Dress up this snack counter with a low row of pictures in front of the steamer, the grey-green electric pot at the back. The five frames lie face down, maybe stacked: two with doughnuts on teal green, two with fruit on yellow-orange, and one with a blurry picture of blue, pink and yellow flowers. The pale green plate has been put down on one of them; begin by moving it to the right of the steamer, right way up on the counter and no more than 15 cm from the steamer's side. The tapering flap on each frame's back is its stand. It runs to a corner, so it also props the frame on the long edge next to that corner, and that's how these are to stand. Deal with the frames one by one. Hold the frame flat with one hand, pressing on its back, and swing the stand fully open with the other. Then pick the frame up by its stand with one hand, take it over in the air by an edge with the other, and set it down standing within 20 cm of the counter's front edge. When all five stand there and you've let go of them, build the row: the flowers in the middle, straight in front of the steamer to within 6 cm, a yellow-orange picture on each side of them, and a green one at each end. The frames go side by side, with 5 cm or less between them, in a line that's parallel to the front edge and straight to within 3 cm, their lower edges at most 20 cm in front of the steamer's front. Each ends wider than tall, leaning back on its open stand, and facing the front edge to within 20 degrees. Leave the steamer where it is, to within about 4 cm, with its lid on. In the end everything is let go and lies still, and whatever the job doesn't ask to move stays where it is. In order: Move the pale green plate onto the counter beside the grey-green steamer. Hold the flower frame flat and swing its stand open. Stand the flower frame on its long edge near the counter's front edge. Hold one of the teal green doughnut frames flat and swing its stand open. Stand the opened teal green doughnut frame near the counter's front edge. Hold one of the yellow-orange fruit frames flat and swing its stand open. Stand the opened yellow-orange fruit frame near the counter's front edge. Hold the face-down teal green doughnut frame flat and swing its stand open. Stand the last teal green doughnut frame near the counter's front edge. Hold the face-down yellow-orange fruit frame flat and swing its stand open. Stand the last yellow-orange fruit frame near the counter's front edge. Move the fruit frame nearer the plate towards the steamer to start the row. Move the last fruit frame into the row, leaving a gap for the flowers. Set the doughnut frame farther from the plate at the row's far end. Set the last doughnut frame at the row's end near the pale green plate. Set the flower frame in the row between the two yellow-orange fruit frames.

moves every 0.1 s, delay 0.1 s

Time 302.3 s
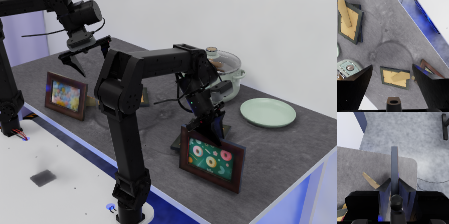C530 R530653470542580458437493422013 L440635549534594503406534495079

R498518483491502506490
R495516491494499503490
R495515492494499503490
R495508491494500503490
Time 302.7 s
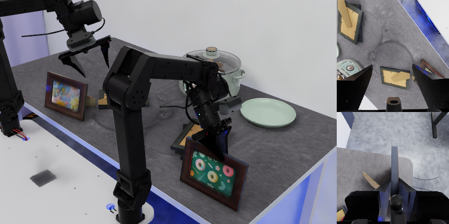C530 R532661466536580452435485425013 L440635549534594503406534495079

R494506492495500504490
R494506492495500504490
R494506492495500504490
R494506493495500504490
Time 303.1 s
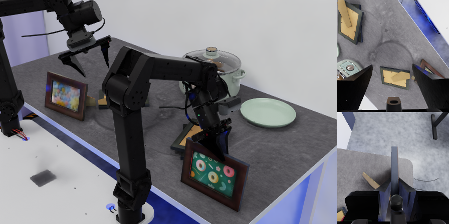C530 R532661466537580452435485425013 L440635549534594503406534495079

R494506493496500504490
R494506493496501504490
R493506493496501505490
R493506493496501505490
R493506493496501505490
R493506493496501505490
R493506493496501505490
R493506493496501505490
R493503493496501505490 L511505498499502498484
R493501493496501505490 L521511496497503496484
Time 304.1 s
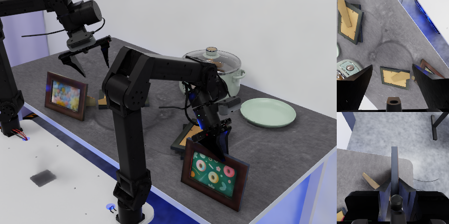C530 R532661466538579452435485425013 L440636548534594502406534495077

R493501493496501505540 L539519492494504492473
R493501492496501504540 L551524490492505490482
R493488498497500502540 L559526488490507488473
R493475504498500501521 L561526488490507488482
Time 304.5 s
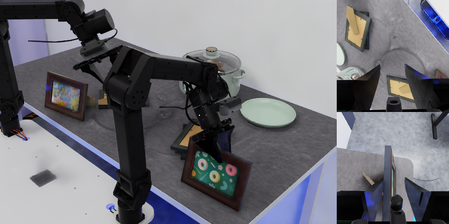C530 R532660466537580452435486425048 L454644546540591493409540496045

R490471518505505504507 L562525487490507487473
R487474528512510508500 L561526487490507487482
R485490533517515512500 L561526487490507487476
R484502533519517514500 L561526488490507487485
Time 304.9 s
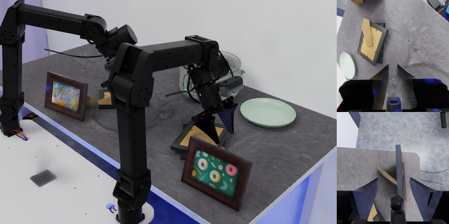C530 R532650478534587464430498428062 L475655541551583478414551498010

R485514533520518515500 L561524488490507487500
R486520534521518515500 L561523488490507487500
R487525535521518515500 L559522487491507487500
R488527537522518514500 L556523488491507488500
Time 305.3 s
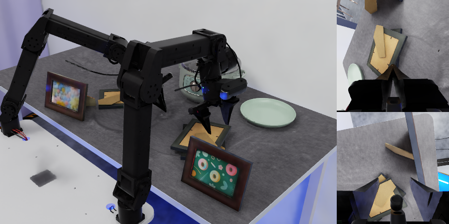C530 R530654494516598490417508445062 L497667536559572463422562497000

R488531537522518515506 L544517490492505490500
R488532537522518514506 L533513493494504493500
R489532536521517514506 L518505496497502496500
R490531536521517514500 L508502498
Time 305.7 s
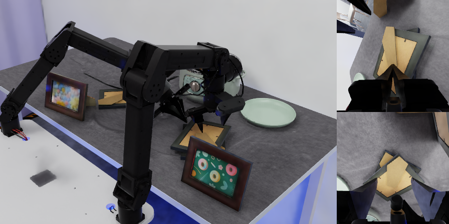C530 R528664510503598521406510467067 L512673533563563454428570497000

R492526528517514512500 L502500499
R492521521512511510500 L502501500
R494513508505507507500 L501502500
R493509499499503505500 L501502500
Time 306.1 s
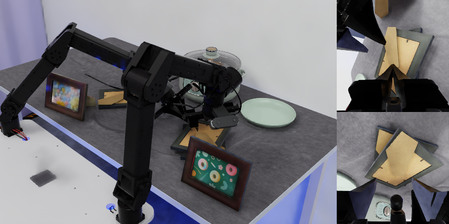C530 R527671522499590544402507484069 L513673533563562453429570497000

R493508493496501504500 L501502500
R492508491495501505500
R492508491495501505500
R492508491495500505500
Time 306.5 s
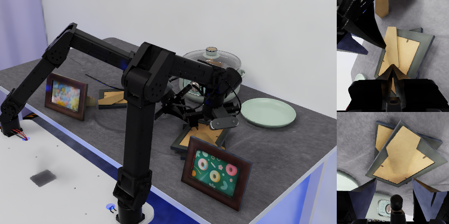C530 R527671523499589546401507485069 L513673533563561453429570497000

R494507493496500503500
R496504496
R498502497
hold
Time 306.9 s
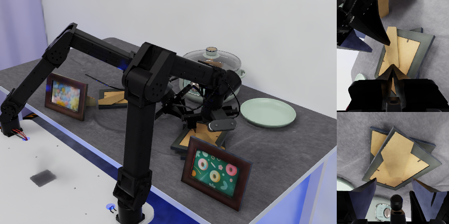C530 R526673521497590543401503485069 L514673533563561453429570497000

hold
hold
hold
R500500500495500499500 L501500501497500501500
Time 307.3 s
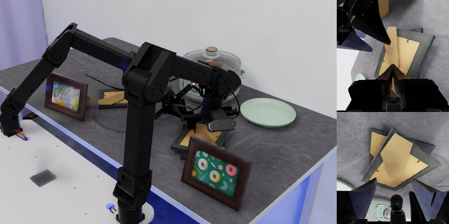C530 R526673521497591542401503486069 L514673533563561453429570497000

R500501500490500499500 L501500502494499502500
R500501500488501498500 L501500503492499503500
R500501499488501498500 L502498503492499503500
R501500498492501499500 L501498501495500502500
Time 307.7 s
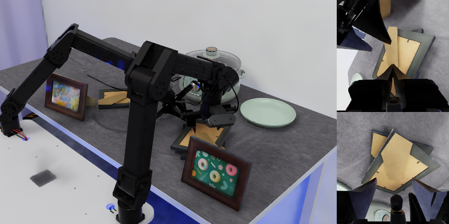C530 R526673521498595532401503485069 L514674533562560449427568491000

R501500498497501500500
hold
hold
hold
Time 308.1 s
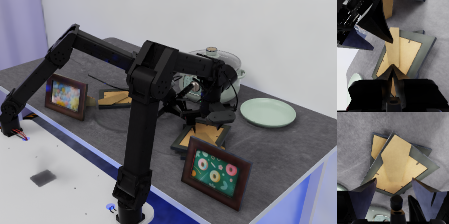C530 R525674521499596528401503485069 L514674534562559447427567489000

R501511498 L500511499
R501521496 L500521499
R501524497 L499526499
R502520500 L500523500
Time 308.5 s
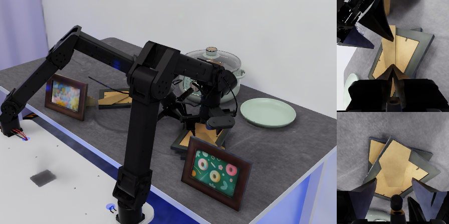C530 R525678519498596527401502486069 L514679534561559447426566489000

R502517502 L502517500
R502515502 L501514500
R502510501500500500460 L501509500
R501507500500500500460 L500507500
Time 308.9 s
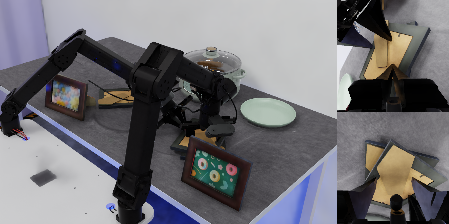C530 R526684520499596528401503486063 L514684533561558447427567489000

R499508498498500500460 L499508501
R500508497498500500460 L498509501
R500507498498500500460 L498509501
R500507498498500500460 L498508501
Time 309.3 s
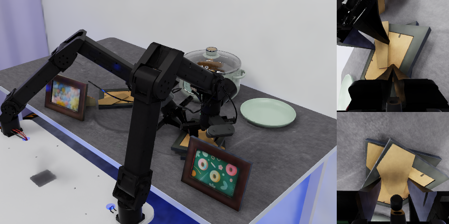C530 R526684520499596529401503486051 L514684533562557446428568489000

R500507497 L498508501
R500507498 L498508502501499503500
R500507498 L498508502
R500507498 L498508502
R500506498 L498507501
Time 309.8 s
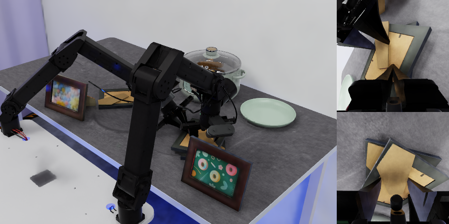C530 R526684520499596529401503486051 L515684533562557446428568489000

R500506498 L498506501
R500507498 L498506502
R500507498 L498506502
R500506498 L498505502
R500506498 L498505501
R500507498 L498505501
R500506498 L498505502
R501506498 L498505502
R500506498 L498505502
R500506498 L499504501
R500506498 L499505501
R500506498 L498505502
R500506497 L498504502
R500506498 L499504502
R500501499493500499490 L498506501
R500495500487500498490 L498506501
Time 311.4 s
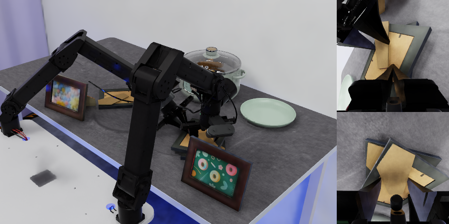C530 R526684520499596528401503486051 L515684533562557446428568489000

R500492499480501496490 L499506501
R499490500477501496490 L498506502
R499489500476502496490 L498506502
R498489501476502496490 L498506502
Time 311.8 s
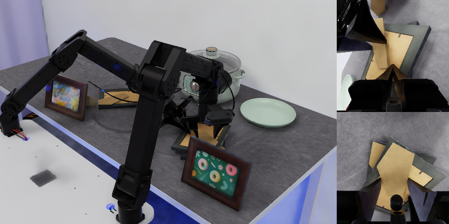C530 R526681521502600503401503485051 L515684533562557446428568489000

R497491501480502497490 L498506501
R497493500483502498490 L498506501
R498496499490502499522 L498506501
R498499498496502500522 L498506502
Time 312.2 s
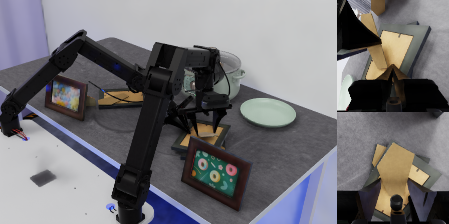C530 R526678522506598479401503484052 L515684533562557446428568489000

R498500498499501501519 L498506502
R498498498 L498506502
R498498498 L498506501
R498498498 L498506501
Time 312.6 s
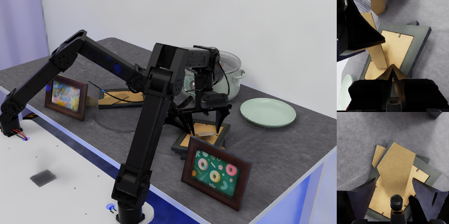C530 R526678522506597478401503485072 L515685533562557446428568489000

R499498499 L498505501
L498505502
L498506502
L498506502
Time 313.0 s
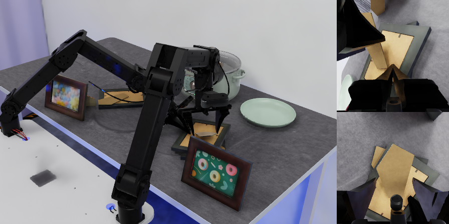C530 R525678521506597477401502485072 L515685533562557446428568489000

L498506501
L498506501
L498505501
L498505502
L498506502
L498506502
L498506501
L498505501
L498506501
L498506502
R500502499505500500500 L498506502
R501504499509499501500 L498505501
R504506500516498501500 L498506501
R504509501520497502500 L498506501
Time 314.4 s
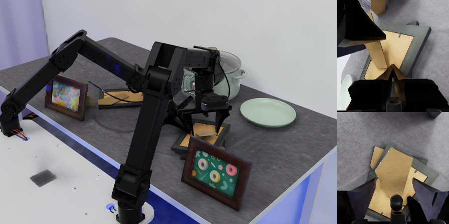C530 R525678520505599484401502486072 L515685533562557446428568489000

R504508502520497501500 L498506502
R504506504517497501500 L498505502
R503504504513498501500 L498506502
R503503504509498500500 L498506501
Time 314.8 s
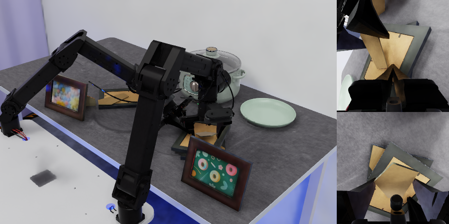C530 R526681519502600506401503485072 L515685533562557446428568489000

R502502503505499499500 L498505501
R501501503503499499500 L498506501
R501501502502499500460 L498506501
R501501502501500500460 L498506502
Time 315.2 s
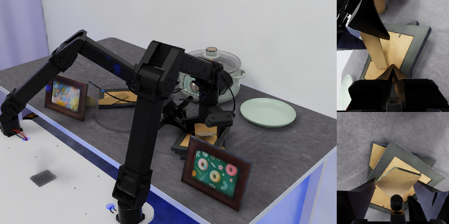C530 R526681520502599511401504484065 L515685533562557446428568489000

R501501501500500499460 L498506502
R501502501500500499460 L498505501
R501499501495500498460 L498506501
R500496502491500497460 L498506502
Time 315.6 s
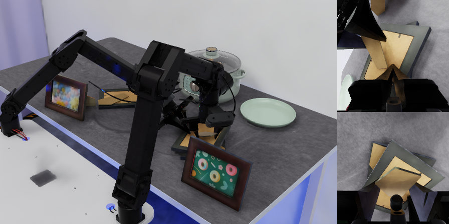C530 R526681520502599511401503483052 L515685533562557446428568489000

R500493502484501496490 L498506502
R499492502481501496490 L498506501
R499491502479502496490 L498505501
R498491502478502496490 L498506502
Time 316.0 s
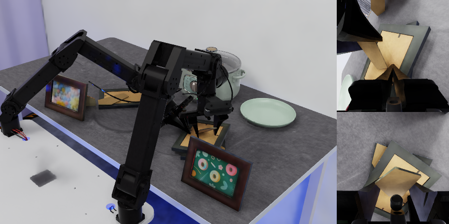C530 R526678521505599491402504482052 L515685533562557446428568489000

R498493501482502496490 L498506502
R498495500485502497490 L498506501
R498498499492502499490 L498506501
R498500498496502499490 L498505501
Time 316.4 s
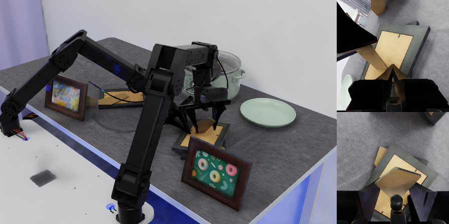C530 R526675522509595471402504482052 L515685533562557446428568489000

R499501498 L498506501
R499501498 L498506501
R499501498 L498506502
R499501498 L498506502
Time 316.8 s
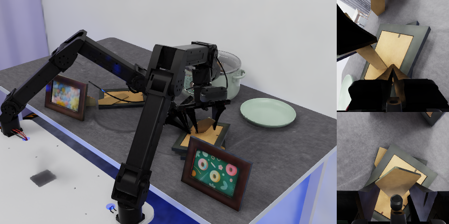C530 R525675522509595470402504482052 L515685533562557446428568489000

R499501498 L498506501
L498505501
L498505501
L498506501
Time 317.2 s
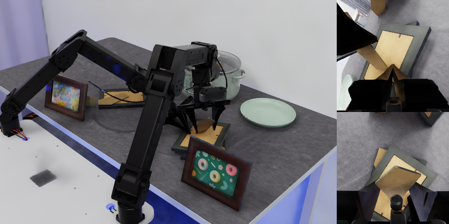C530 R525675522509595469402504483052 L515685533562557446428568489000

L498506501
L498506501
L498506501
L494495503
L489484505501499501500
R500494500 L486472502503502492500
R500487500 L490459499505505480500
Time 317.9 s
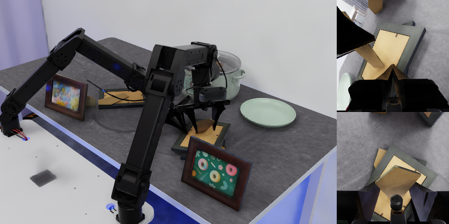C530 R525675522509594469401504483052 L511685534561560449426566489000

R503474499501494500490 L499452494506508469516
R507462497502489498490 L506446490506510463516
R514457496504479496490 L509445488506511460530
R519458494505473494490 L508446486507512460520
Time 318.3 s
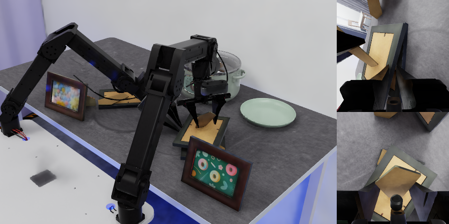C530 R526668522513595470403505476052 L507680535571550450442581499018

R522462494506469493490 L505448486507512461528
R523465494506467492490 L503450487508511462519
R523468496506468492490 L502451488507511462521
R523469498506469492490 L501451486507512463512
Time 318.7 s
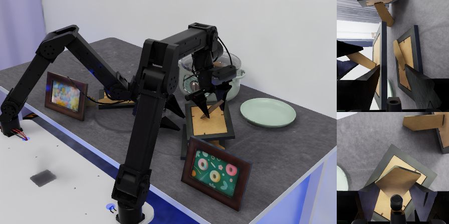C530 R533656519527595484418514444052 L508673531580528447474596512052

R519474499505475493490 L499457487506511469507
R515478500504480494490 L498459489505509473500
R509485503504488496490 L498465491503507481500
R506490504504494497490 L498470492501506486500
